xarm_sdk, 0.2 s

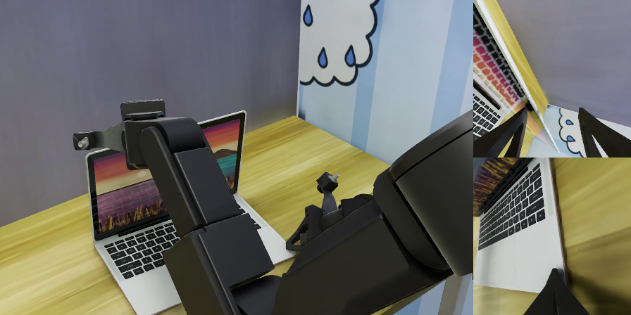R 424 14 19, 70 34 -63, -18 -77 -61, 0. L 606 188 226, 81 -42 -42, 37 -19 91, 56. Camera -212 620 736, 68 -52 -52, -61 -80 0
right.set_servo_cartesian([424.1, 14.3, 18.6, -135.8, -28.6, -38.0])
right.set_gripper_position(0)
left.set_servo_cartesian([606.3, 188.3, 226.5, 114.6, 0.3, 62.8])
left.set_gripper_position(474)

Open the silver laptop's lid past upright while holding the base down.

right.set_servo_cartesian([423.4, 10.3, 12.9, -137.3, -28.1, -37.2])
left.set_servo_cartesian([630.3, 188.7, 229.4, 114.5, 0.2, 63.1])
left.set_gripper_position(465)
